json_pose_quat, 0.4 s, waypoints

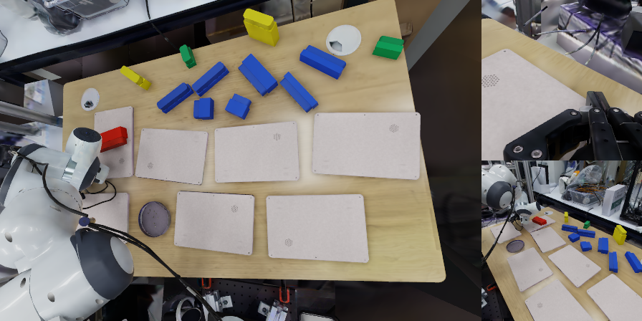R 363 648 33, -59 68 -44, 73 68 7, 2. Camera 459 -199 700, 9 28 -95, 7 -96 -28
{"arm": {"position": [0.363, 0.648, 0.033], "rotation": [0.474, -0.320, -0.785, -0.237], "gripper": 0.002}}

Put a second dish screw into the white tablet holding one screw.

{"arm": {"position": [0.366, 0.653, 0.030], "rotation": [0.476, -0.319, -0.784, -0.240], "gripper": 0.000}}
